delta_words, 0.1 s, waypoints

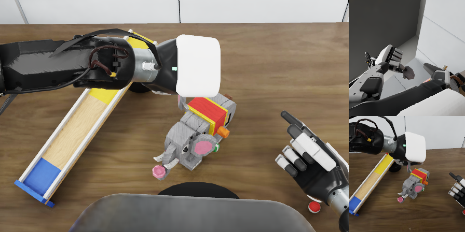R 161 700 406, -59 -59 55, 3 66 75, 68, tips -5 95 187, -5 182 181, -14 122 115, -33 124 111, -52 127 109. L -24 650 450, -14 93 35, 99 14 3, 9, tips 9 129 175, 7 157 173, 17 123 114, 36 124 110, 55 127 108. Camera 864, -5 85 52, 100 6 0

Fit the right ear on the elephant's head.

R up 1 tipaway 0 open 8t500501500i500499500 L left 25 down 13 away 9 tipnear 10 ccw 10 close 9t500500500i500500500m500500500r500500500
